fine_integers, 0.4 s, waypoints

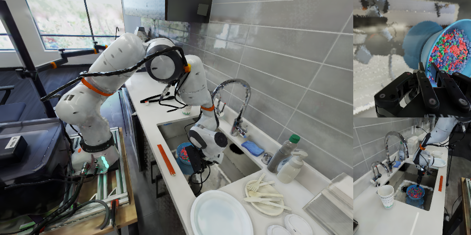R 493 -83 62, 0 42 -91, 0 91 42, 20. Camera 110 -593 801, 34 75 -56, 93 -38 6
49269,-8303,6206,11,-30633,-6778,1974

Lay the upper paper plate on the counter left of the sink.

47605,-11836,18326,-243,-30704,-6623,1987
